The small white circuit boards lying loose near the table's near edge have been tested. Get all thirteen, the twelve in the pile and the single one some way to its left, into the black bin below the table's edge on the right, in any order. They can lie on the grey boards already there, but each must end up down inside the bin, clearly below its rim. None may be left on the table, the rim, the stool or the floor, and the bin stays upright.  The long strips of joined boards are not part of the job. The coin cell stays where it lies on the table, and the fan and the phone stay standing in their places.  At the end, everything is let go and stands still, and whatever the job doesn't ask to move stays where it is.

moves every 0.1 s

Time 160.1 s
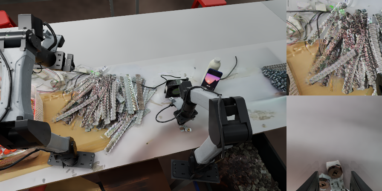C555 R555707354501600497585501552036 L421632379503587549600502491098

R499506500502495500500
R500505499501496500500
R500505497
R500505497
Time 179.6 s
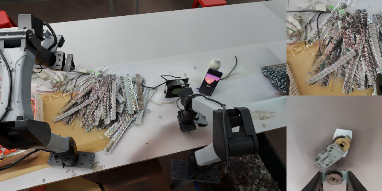C555 R556706346498600500512500401029 L421632379503587549600502491098

R510470498
R508480495
R504487494
R500490497
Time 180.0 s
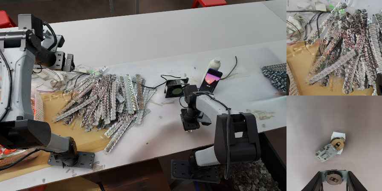C555 R558702345499600498512499401029 L421632379503587549600502491098

R499491500
R499491502
R499491503
R499492503
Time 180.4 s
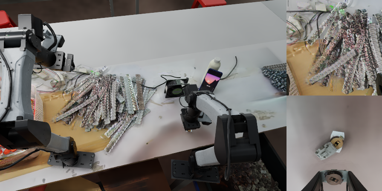C555 R558701345499600498513498401029 L421632379503587549600502491098

R499495501
R499498499
hold
hold
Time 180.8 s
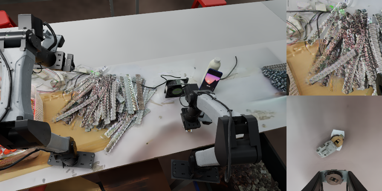C555 R558700345498600499513499401029 L421632379503587549600502491098

hold
hold
hold
R511500501501500499500
R523500500
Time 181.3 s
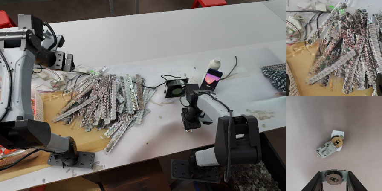C555 R560699346497600499512500401029 L421632379503587549600502491098

R535500497501500497500
R541502493500498497500
R543504489499496496500
R544506483498494495500
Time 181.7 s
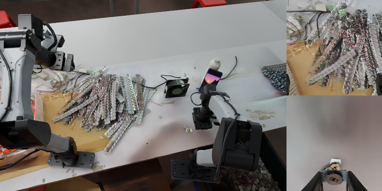C555 R573698345498600502507502400029 L421632379503587549600502491098

R543507480498493495500
R542507480498493495500
R541507479498493495500
R541508479498493495500
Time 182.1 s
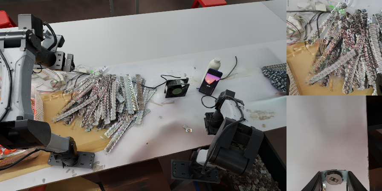C555 R586699338501600502507502400029 L421632379503587549600502491098

R541508479499493495500
R541509479499493494500
R541510480499493494500
R540511480499493495500
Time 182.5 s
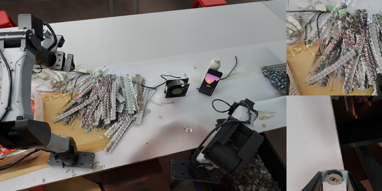C555 R599700331504600502507502400029 L421632379503587549600502491098

R541513482499493495500
R542516483498493496500
R543516486499493496500
R545515489499493495500
